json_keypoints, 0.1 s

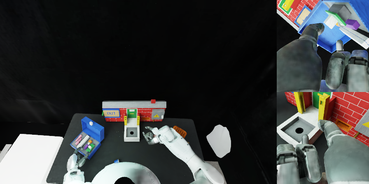R 484 -105 175, 68 72 -16, 58 -39 71, 33, tips -53 -70 199, -51 -114 199, -26 -72 102, -8 -80 92, 10 -88 83. L 332 344 101, 77 -39 -50, 46 89 2, 41, tips -48 72 195, -47 122 194, -23 77 100, -6 82 91, 13 89 80. Camera -47 -36 1183, 68 -1 -73, 2 -100 3
{"right": {"points": [402.6, -191.5, 194.0, 468.1, -94.7, 155.9, 499.3, -115.6, 193.9], "thumb": [-53.2, -70.3, 199.5], "index": [-50.7, -113.6, 199.2], "middle": [-26.1, -71.9, 102.3], "ring": [-8.2, -79.8, 91.7], "little": [9.7, -87.6, 83.0]}, "left": {"points": [239.6, 391.1, 161.1, 346.4, 371.7, 101.4, 318.3, 317.1, 100.4], "thumb": [-48.0, 72.0, 194.9], "index": [-46.6, 122.3, 194.4], "middle": [-23.0, 77.1, 99.9], "ring": [-5.7, 82.4, 90.6], "little": [13.3, 88.8, 80.0]}}

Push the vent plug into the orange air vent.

{"right": {"points": [402.6, -191.6, 194.1, 468.3, -94.9, 156.2, 498.8, -115.3, 193.4], "index": [-50.8, -113.9, 199.3]}, "left": {"points": [244.5, 387.6, 151.5, 351.8, 369.3, 91.8, 322.6, 312.7, 90.7], "index": [-46.6, 122.1, 194.4], "ring": [-5.7, 82.4, 90.5]}}
